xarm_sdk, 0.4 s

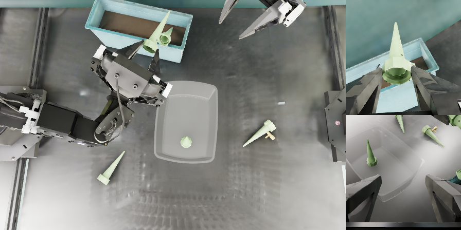R 162 -103 239, -63 67 -39, 72 69 4, 47. L 119 70 217, 91 -36 -22, -41 -86 -30, 28. Camera -133 1 686, 23 4 -97, 2 -100 -3
right.set_servo_cartesian([162.5, -103.2, 238.5, 174.4, -67.0, 139.0])
right.set_gripper_position(589)
left.set_servo_cartesian([118.7, 69.6, 216.8, -126.8, -68.1, -76.7])
left.set_gripper_position(346)

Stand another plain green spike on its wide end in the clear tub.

right.set_servo_cartesian([148.6, -83.4, 240.9, 166.7, -71.2, 144.9])
right.set_gripper_position(596)
left.set_servo_cartesian([76.2, 18.7, 210.4, -54.7, -72.4, -165.1])
left.set_gripper_position(0)
